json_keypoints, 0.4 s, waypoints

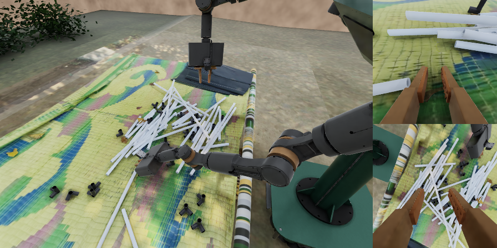R 505 -64 301, -10 32 -94, 92 39 3, 30. L 717 233 11, 78 -8 -62, -10 -100 0, 16. Camera 366 661 668, 22 -73 -64, -96 -29 0
{"right": {"points": [517.3, -102.7, 413.8, 481.8, -73.5, 300.2, 527.9, -54.1, 301.8]}, "left": {"points": [622.4, 241.7, 84.7, 714.7, 214.4, 10.8, 718.3, 250.6, 10.8]}}

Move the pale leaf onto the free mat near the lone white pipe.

{"right": {"points": [517.5, -102.9, 414.1, 482.1, -73.7, 300.4, 528.1, -54.3, 302.0]}, "left": {"points": [623.8, 241.1, 85.2, 716.2, 215.1, 11.3, 719.7, 249.1, 11.5]}}
